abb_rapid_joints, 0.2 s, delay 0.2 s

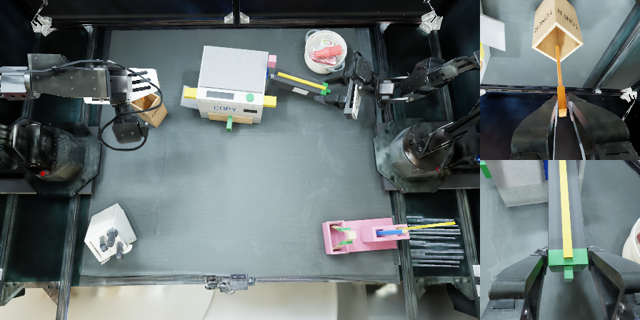R joints -67 2 74 122 57 -168, 177 -226 62, 23 87 -43, 97 -25 0, 36. L joints 6 -19 31 26 81 79, 130 236 204, 42 7 -90, -19 98 -1, 7. Camera -236 -4 906, 25 0 -97, -1 -100 0
T_ROB_R: MoveAbsJ [-67.2,2.4,74.5,122.3,57.2,-167.9], vmax, fine, tool0;
T_ROB_R: g_MoveTo 36.4;
T_ROB_L: MoveAbsJ [5.8,-18.7,30.6,26.1,81.2,79.0], vmax, fine, tool0;
T_ROB_L: g_MoveTo 7.3;

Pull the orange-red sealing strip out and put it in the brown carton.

T_ROB_R: MoveAbsJ [-67.2,2.5,74.5,122.4,57.2,-167.8], vmax, fine, tool0;
T_ROB_R: g_MoveTo 0.0;
T_ROB_L: MoveAbsJ [6.5,-17.7,34.3,26.5,76.9,77.0], vmax, fine, tool0;
T_ROB_L: g_MoveTo 0.0;
